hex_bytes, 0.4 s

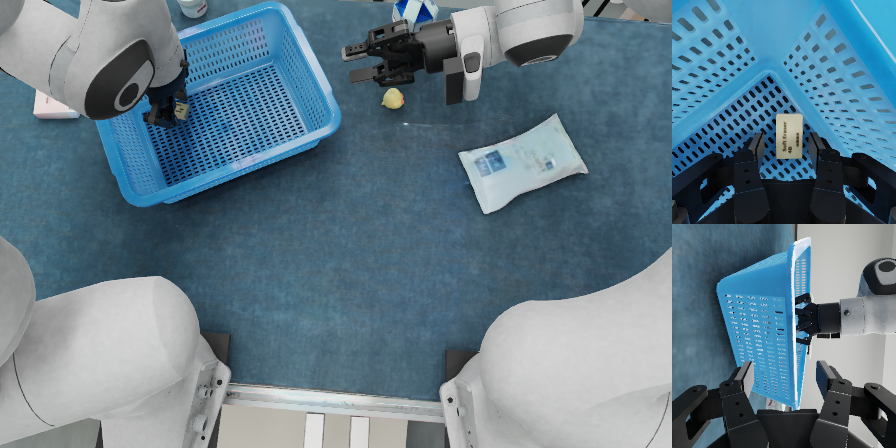R 34 698 482, -97 21 -10, -21 -98 -2, 56. L -271 773 451, -10 99 9, 24 -7 97, 41. Camera 804, 0 95 30, 100 0 0

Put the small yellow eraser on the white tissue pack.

80080080080080080057D7FE7FE80380080080083A
